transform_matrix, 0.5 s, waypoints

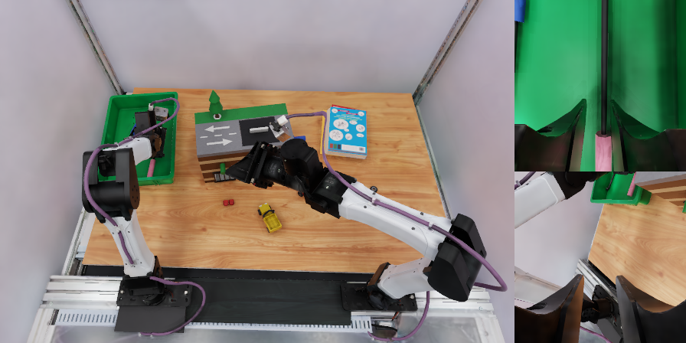R 237 82 278, 50 81 -31, 30 -49 -82, 33. L 465 391 30, 63 22 -74, 0 -96 -28, 20. Camera -164 19 960, 51 1 -86, 2 -100 0
right matrix: 0.814 0.303 0.496 0.237 -0.312 -0.492 0.813 0.082 0.490 -0.816 -0.305 0.278; gripper: 0.033
left matrix: 0.776 0.000 0.631 0.465 -0.177 -0.960 0.217 0.391 0.605 -0.280 -0.745 0.030; gripper: 0.020

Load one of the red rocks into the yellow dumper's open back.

right matrix: 0.672 0.712 0.202 0.227 0.266 -0.487 0.832 0.061 0.691 -0.506 -0.517 0.228; gripper: 0.032
left matrix: 0.779 0.006 0.627 0.453 -0.169 -0.961 0.220 0.387 0.604 -0.278 -0.747 0.102; gripper: 0.021
